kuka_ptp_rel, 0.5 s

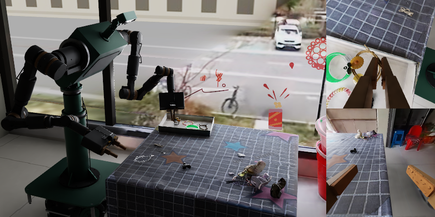R joints 109 -91 76 123 -29 -30 -157, 350 -433 129, 93 -1 -37, -1 -100 1, 72. L joints -135 -108 127 -122 -3 101 30, 403 124 80, 25 -52 -82, -91 -42 -1, 4. Camera 1005 -1675 832, -32 88 -34, 94 34 0

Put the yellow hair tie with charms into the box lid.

L: PTP_REL {A1 3.67, A2 2.82, A3 -3.19, A4 3.19, A5 -1.70, A6 -7.53, A7 3.82}
L: GRIP(20.1)
